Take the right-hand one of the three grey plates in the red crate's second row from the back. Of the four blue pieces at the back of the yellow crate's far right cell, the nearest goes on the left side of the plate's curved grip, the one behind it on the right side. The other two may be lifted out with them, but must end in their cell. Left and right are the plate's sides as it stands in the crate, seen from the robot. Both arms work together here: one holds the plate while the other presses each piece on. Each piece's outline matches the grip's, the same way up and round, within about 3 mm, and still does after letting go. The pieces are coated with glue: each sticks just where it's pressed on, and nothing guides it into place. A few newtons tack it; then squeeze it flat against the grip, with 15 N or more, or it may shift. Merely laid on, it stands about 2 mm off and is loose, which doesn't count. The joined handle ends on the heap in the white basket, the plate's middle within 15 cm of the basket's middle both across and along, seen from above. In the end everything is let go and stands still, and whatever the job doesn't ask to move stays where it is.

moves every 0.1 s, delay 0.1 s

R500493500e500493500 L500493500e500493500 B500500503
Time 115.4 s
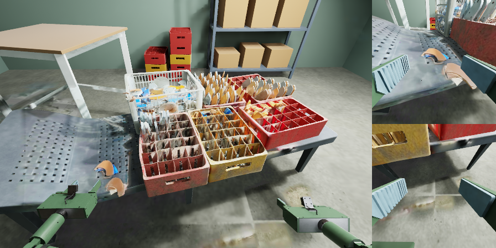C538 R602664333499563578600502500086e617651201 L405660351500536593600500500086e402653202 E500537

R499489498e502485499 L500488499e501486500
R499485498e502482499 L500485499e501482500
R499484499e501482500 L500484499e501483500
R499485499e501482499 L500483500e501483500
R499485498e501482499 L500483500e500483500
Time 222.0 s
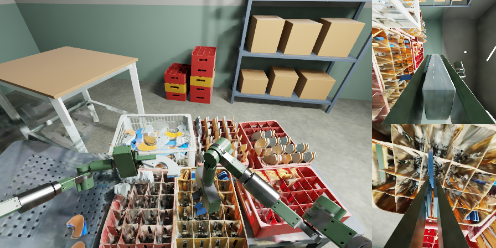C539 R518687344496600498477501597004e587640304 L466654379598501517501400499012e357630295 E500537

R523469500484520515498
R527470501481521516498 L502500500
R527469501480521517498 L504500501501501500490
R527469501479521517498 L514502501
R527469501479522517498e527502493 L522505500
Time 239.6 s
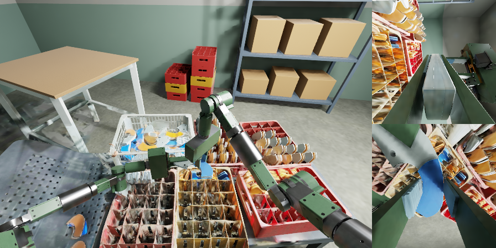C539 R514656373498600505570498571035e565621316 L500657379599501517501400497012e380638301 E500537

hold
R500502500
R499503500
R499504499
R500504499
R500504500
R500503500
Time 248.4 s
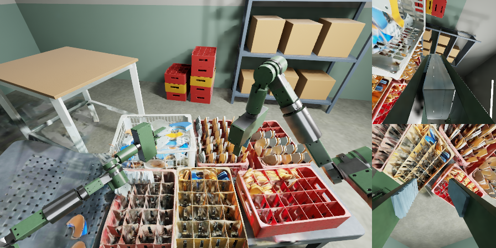C539 R548626363499600505571497571050e602607327 L474641413559512580488403523012e377644291 E500537

L475507541487484515490e527483530
R499498501500500499500 L480507538486485514490
R500498500 L478505540488485515490
R501498498 L476504540488484515490e539468536
R500500499 L482509530490488512490
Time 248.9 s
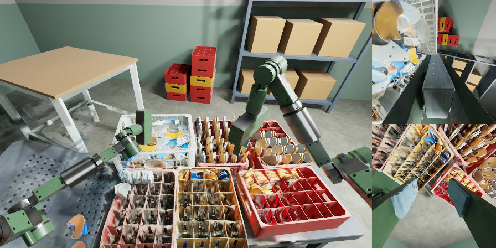C539 R548626363499600506571497571050e602607327 L457648438520549585507413549012e388629311 E500537

R499501500 L490513521493492507490
R500499499 L495520511497496503490
R501497499 L500526502
R500499500 L500528500
R499500500 L500526500
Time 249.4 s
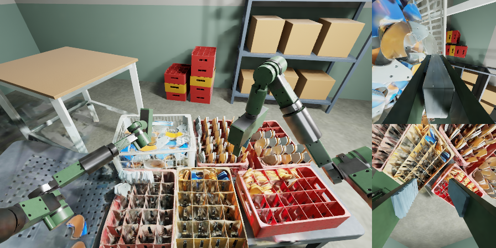C539 R548626363499600506571497571050e602607327 L452659446506557582509418557012e399624318 E500537

R500499500 L500519500e508509493
R501498500 L500512500e507507495
R501497500 L501506499
hold
hold
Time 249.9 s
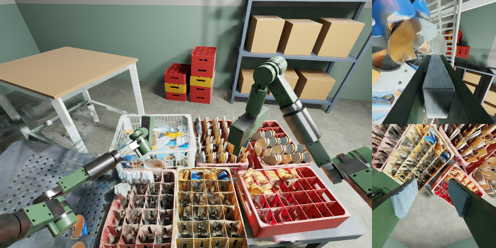C539 R548626363499600506571497571050e602607327 L452667446506558581510418557012e402627315 E500537

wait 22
R500500500500500500500 L500501500
L500504500
L501505500
L501504500
L501504500
L500505500
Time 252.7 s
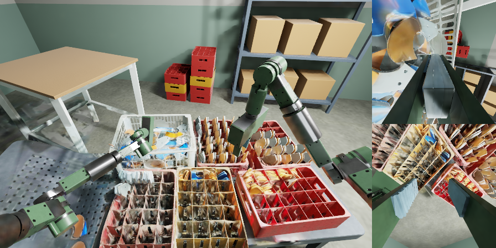C539 R548626363499600506571497571050e602607327 L453668446506557582510418557012e403627315 E500537

L500505500
L500504500
L500503500
L501504500
L500505500
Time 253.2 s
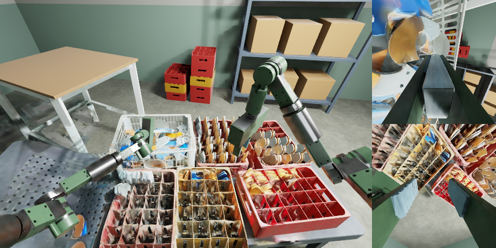C539 R548626363499600506571497571050e602607327 L453671446506557582510418557012e403628315 E500537

L500504500
L500504500
L501505500
L500505500e506504496
L500505499e506504496
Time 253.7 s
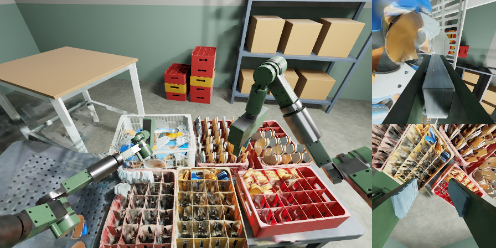C539 R548626363499600506571497571050e602607327 L454671447507556583508417555012e404628315 E500537

L500500500
L500500500
L500502499
hold
L498501499500500500514
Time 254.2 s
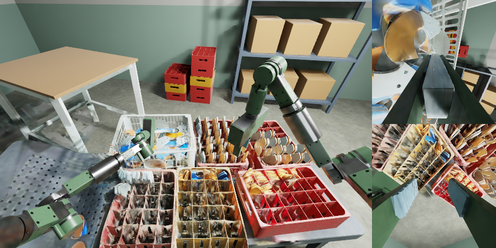C539 R548626363499600506571497571050e602607327 L454672447508556583508417555012e406629314 E500537

L497501499500500501509
L498501498498500501516
L500499498497500501512
L500501495495500501516
L500503491492500500512
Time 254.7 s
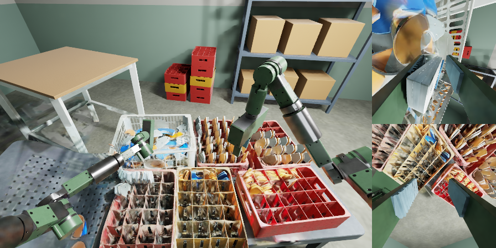C539 R548626363499600506571497571050e602607327 L453674445506560580509420559039e405629314 E500537

L499503485488500500508
L498503480486500501505
L498500477485500501506
L497498477485500501505
L498488478489500501500
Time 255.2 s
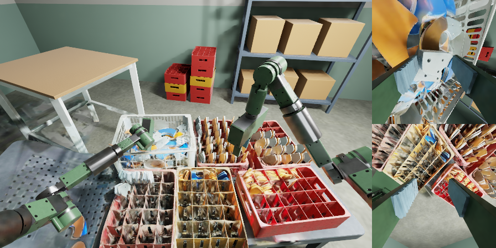C539 R548626363499600506571497571050e602607327 L452676435505578563510437577055e404625317 E500537

L498479478492500501500
L498472476497500500500e494508494
L497467475502500500500e491515488
L498464473506500500500
L497462473508500500500
